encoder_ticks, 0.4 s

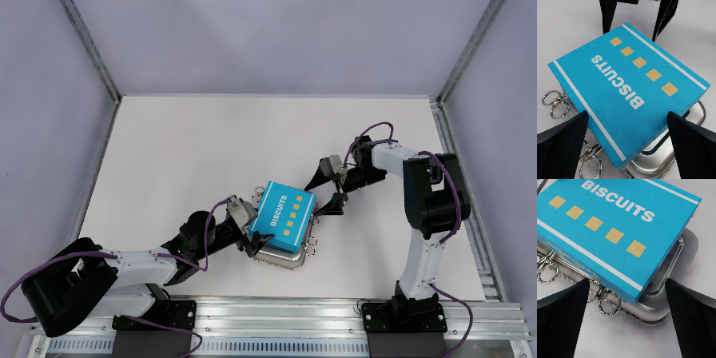R joints 11 114 71 -56 -73 -100, 291 -93 92, -24 93 -30, 97 25 2, 77. L joints -47 70 10 49 10 5, 209 44 121, 53 -83 -19, -85 -53 -5, 78. Camera -180 18 965, 52 1 -85, 1 -100 -1
2173,3342,2850,1414,1222,905,77,1509,2845,2164,2601,2164,2103,78

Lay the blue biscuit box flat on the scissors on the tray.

2139,3364,2949,1219,1240,790,81,1528,2645,2169,2317,2184,2097,82
